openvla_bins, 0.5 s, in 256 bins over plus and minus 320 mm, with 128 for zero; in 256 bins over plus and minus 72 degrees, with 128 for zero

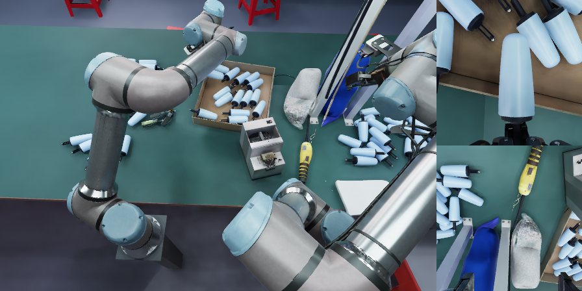R 433 -176 752, 2 3 100, -100 -1 2, 88. L -81 -355 1188, -22 50 84, 4 87 -50, 10. Camera 988, 0 -50 -86

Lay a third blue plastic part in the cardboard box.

128 128 128 128 128 128 255 128 129 130 128 128 128 0
